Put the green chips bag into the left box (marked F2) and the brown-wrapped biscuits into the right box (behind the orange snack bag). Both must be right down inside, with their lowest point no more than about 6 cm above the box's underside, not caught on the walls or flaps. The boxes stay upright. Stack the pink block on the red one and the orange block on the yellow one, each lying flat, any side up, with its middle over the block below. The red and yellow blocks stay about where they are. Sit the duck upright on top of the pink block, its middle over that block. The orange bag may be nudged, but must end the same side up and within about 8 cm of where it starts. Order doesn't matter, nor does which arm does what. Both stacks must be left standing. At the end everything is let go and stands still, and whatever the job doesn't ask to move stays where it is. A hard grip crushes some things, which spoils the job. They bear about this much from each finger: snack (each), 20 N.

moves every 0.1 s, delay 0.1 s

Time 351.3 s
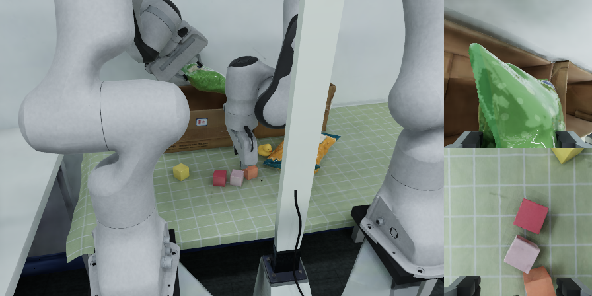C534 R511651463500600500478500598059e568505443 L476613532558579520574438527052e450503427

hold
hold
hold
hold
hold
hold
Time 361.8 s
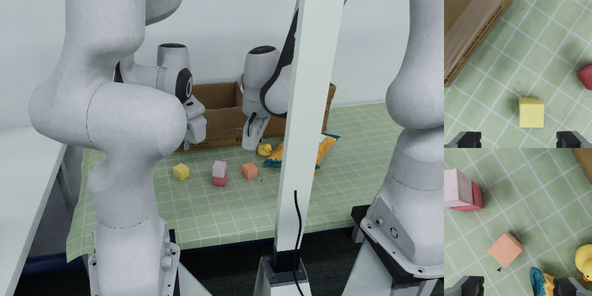C534 R527648476501600499533500594053e575502442 L469646475497600498573500432058e464499419

R530496512501505500500 L533504498499503501500
R531497512501505501500 L533505498498502501500
R531497511500505500500 L533504499498503502500
R531497511500505500500 L533504499499503502500
R531497512500505500500 L532504498499502501500
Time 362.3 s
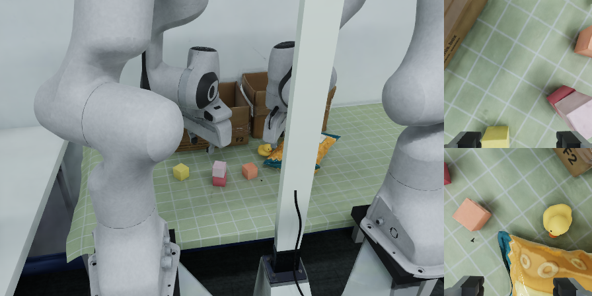C534 R543646483501600500543500590053e582500442 L487649474495600496569501428058e473502420

R530497512500506501500 L530504498499503501500
R530497512500505501500 L531504499499503501500
R528497511500505500500 L530503499499503501500
R525497509500505500500 L527504498499502501500
R522497508500505500500 L521503499499502501500
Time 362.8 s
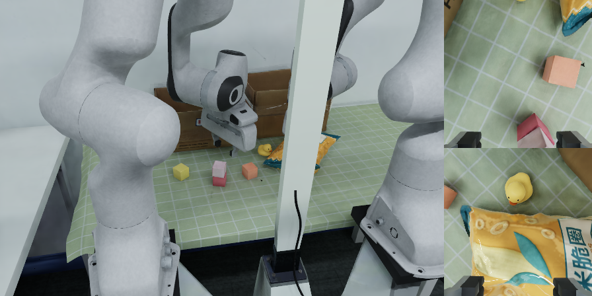C534 R559645489500600500552500585053e589498443 L503651474494600495565500424058e480504420

R522497508500505500500 L521503499499503502500
R519498507500505500500 L520502499499503502500
R518498507500505500500 L518502500499503501500
R515498506500505500500 L514501500499503501500
R514498505500505500500 L513501500499503501500
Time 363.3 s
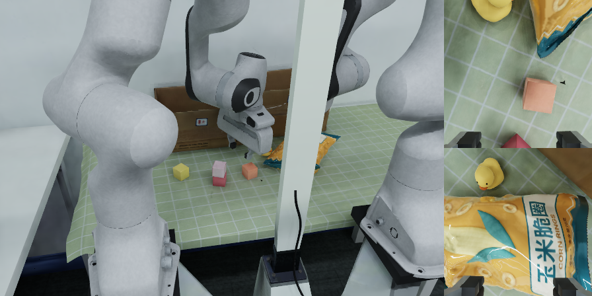C534 R568644493500600500560500580053e593498442 L512652473492599494561501421058e484507421

R512499504500505500500 L513501499499503501500
R511499504500505500500 L511502499499502501500
R507499503500503500500 L505501500
R505499502500503500500 L505500500499501501500
R505499502500504500500 L506500499499502501500
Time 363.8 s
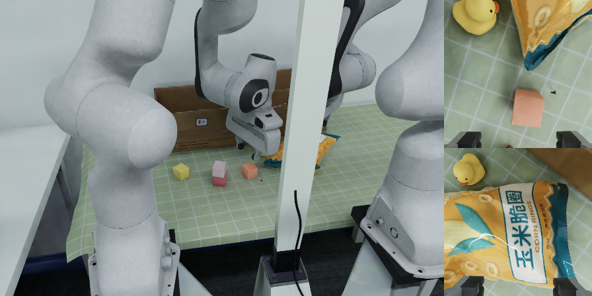C534 R574644495500600500567500575053e596497442 L518653473490599493558500418058e487508421

R507499503500504500500 L507500499499502501500
R507498503500504500500 L505500500499502501500
R506498503500504500500 L504500500
R504499502 L503500500
hold
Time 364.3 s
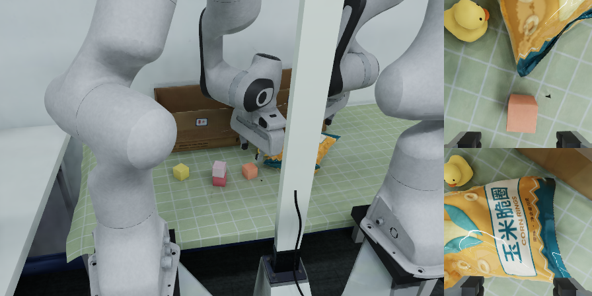C534 R577644496500600500571500570053e596497442 L521653473489599492555500417058e488509421

hold
hold
hold
L500512498500504500500
L499525496500507500500
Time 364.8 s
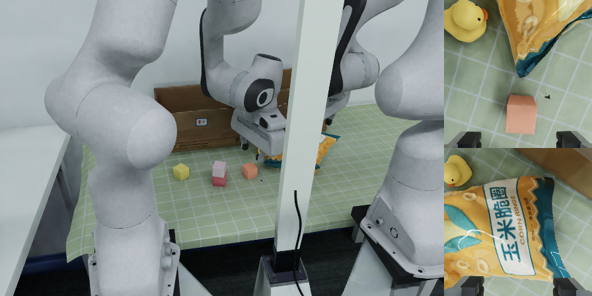C534 R577644496500600500571500570053e596497442 L521654473488599492554500416058e488510422

L499532497500506500500
L499528499500504500500
L499520501
L498520500
L498513500501500500466
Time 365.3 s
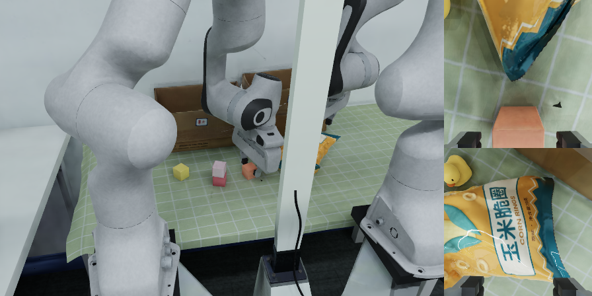C534 R577644496500600500571500570053e596497442 L520667471487599493548500412058e493518427

L500505500501500500466
L501498501500500500481
hold
hold
hold
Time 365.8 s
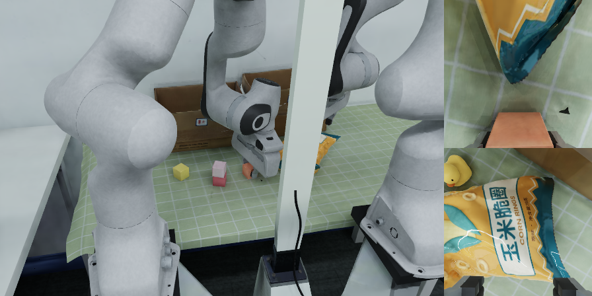C534 R577644496500600500571500570053e596497443 L519669471487599493548500412028e493519428

R487502501500501500500 L499487500500500500506
R474504502 L499474501
R467505502 L489466500500498500500
R472504502 L479470499
R483503502 L479482498500498500500
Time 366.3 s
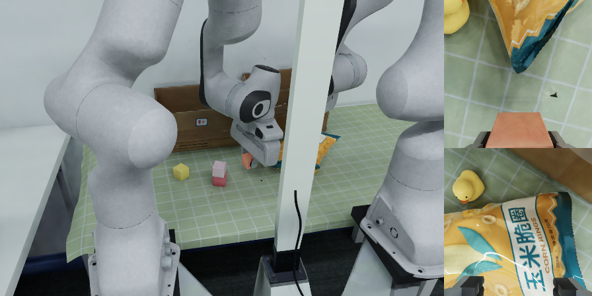C534 R566645497500600500572501569053e591499445 L516658471488599493549500413028e488511424

R481503502 L480483499500497500500
R476504502500501499500 L478481499500497500500
R482503501 L481485499
R483503501 L479489499500498500500
R484503502 L478492498500497500500
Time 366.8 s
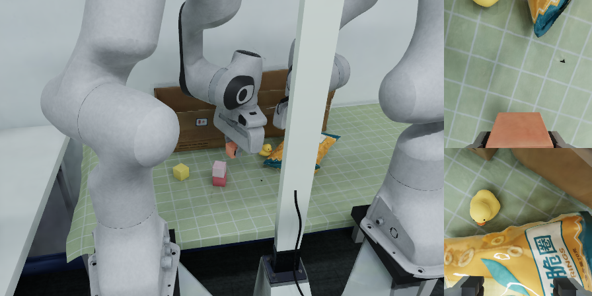C534 R556647497501600499573500569053e586501447 L506650471488599492553500415028e480504419

R477504502 L468491498500496500500
R477504501500501500500 L466492499500497500500
R483502502 L469499498500497500500
R485502502 L471502499501497500500
R485502501 L471502499501497500500
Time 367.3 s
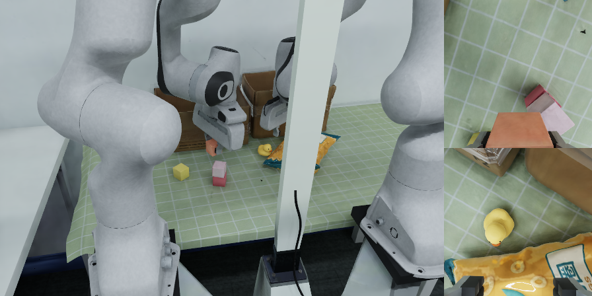C534 R546649498500600500573500568053e582504448 L491648470488599491559500419028e474501418

R486502501 L473501499500496500500
R488502501500501500500 L477501499500496500500
R489502500 L479501499500497499500
R490501500 L481502499501497499500
R490501501500501500500 L482501499501496500500
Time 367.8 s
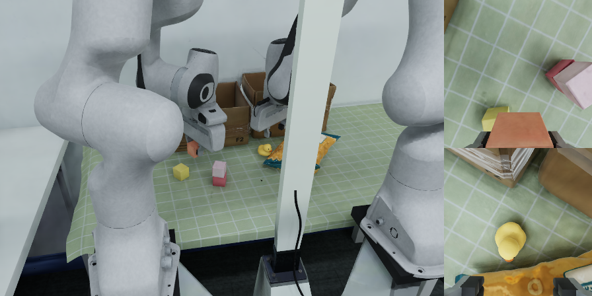C534 R540650499500600500574500568053e579505449 L478649470489599491564500423028e469500419

R492501501 L485501500500497500500
R493501500 L486501500500497500500
R497500500 L487501500500496500500
L489501499500497500500
L494500500
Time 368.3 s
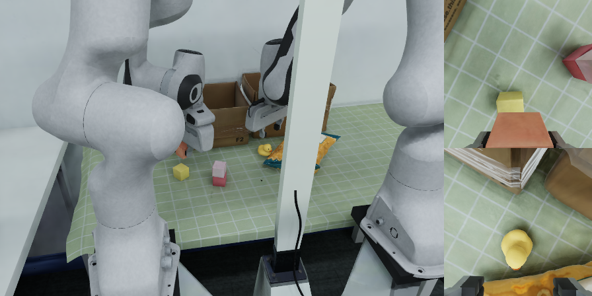C534 R537650499501600500574500567053e577506450 L470649469490599490569500428028e467500420

L495500500500498500500
L494500500500497500500
L493501500500497500500
L493501500501497500500
L493501499501497500500
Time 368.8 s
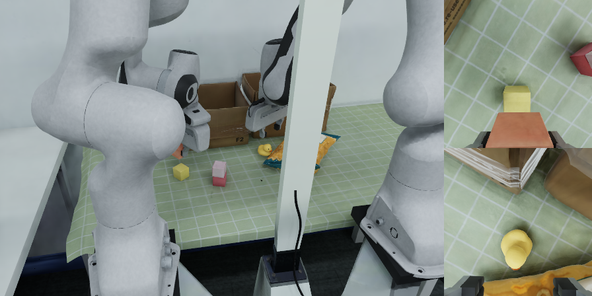C534 R537650499500600500574500567053e577506450 L467649469490599490572500431028e466500420

L495501499
L497500500
hold
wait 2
R498513500500501500500 L504512503500501500500
R496526501500502500500 L508524505500502500500
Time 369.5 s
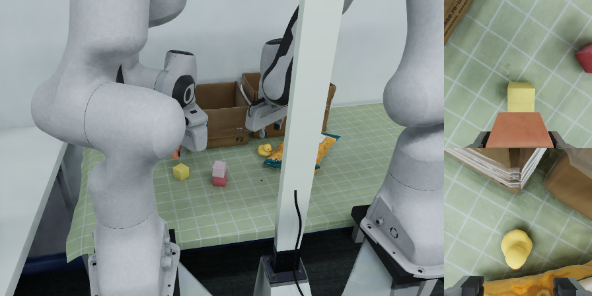C534 R537650499500600500574500567053e577507450 L465650469490599490573500432028e465501421

R496533502 L508528504
R497528503 L504521502
R500521503 L500509501
R500522502 L500507500
R500515501500500500467 L500505500500501499527
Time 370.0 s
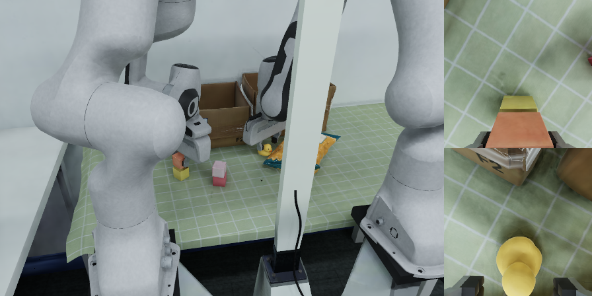C534 R536664499500600500575500566053e571515457 L467659470490599490572500431028e469507429

R499505501500500500467 L500503501500500499527
R499498502501500500482 L500501501500500500517
R500499500
hold
hold
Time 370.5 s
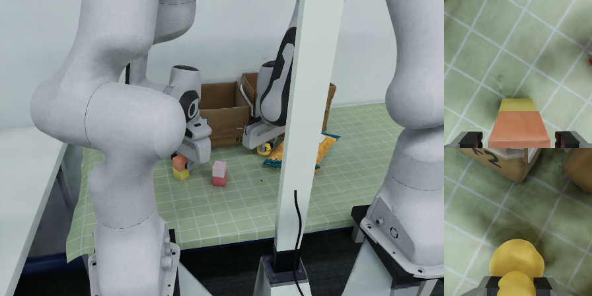C534 R535666499500600500575500566022e570517458 L468660470490599490572500430055e468507429

R499489499 L500486502
R497476497 L502472503
R491472489 L493463502500500499500
R487479484 L484466499501500498500
R488491485 L482479498
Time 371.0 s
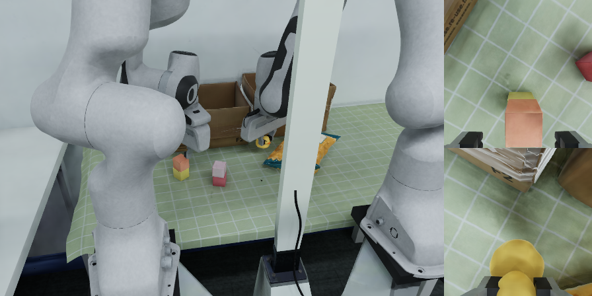C534 R533658497500600501575499566022e571512453 L466649472491599491572500431055e465501421

R490493488 L483480498502500499500
R491490488 L482477499502500499500
R487489485 L475472499502500498500
R492493490 L483482498
R493494492 L487485499501501499500
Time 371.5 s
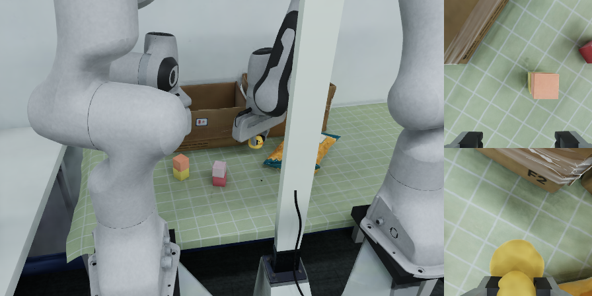C534 R526653490500600500575500566022e570508448 L455637472494600494572500431055e457493409

R492494490 L485482500502501498500
R487490485 L475472500502500498500
R492493490 L483481497
R495494493 L488484498501500499500
R493495492 L485482500502500498500
